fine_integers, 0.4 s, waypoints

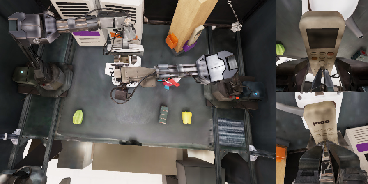R 12 57 213, 45 9 -89, 8 99 15, 0. L 23 61 190, -48 3 -88, 13 -99 -10, 45. Camera -266 -15 873, 26 1 -97, 7 -100 1
1238,5675,21330,1540,26717,1706,0,2275,6093,18991,-29721,-2340,7481,4457

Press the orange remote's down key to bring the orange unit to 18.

1199,5569,20563,1628,26713,1637,0,2424,6169,18896,-29728,-2324,7337,0
